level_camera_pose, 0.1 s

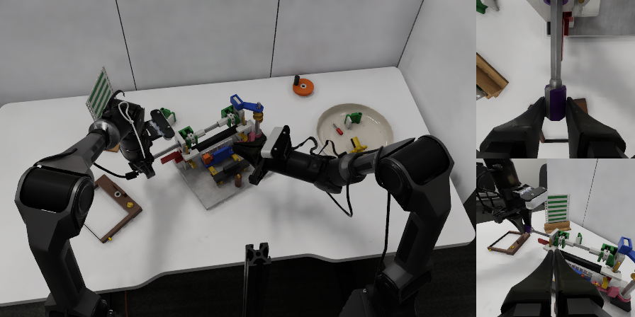R 4 853 619, -88 18 44, 45 0 89, 0. L -227 925 625, -5 99 15, 55 15 -82, 24. Camera 1039, 0 82 57, 100 0 0
R501713405412518544545500589000 L443731406495599515555515418024

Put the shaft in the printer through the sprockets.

L449731410495599515554515417000
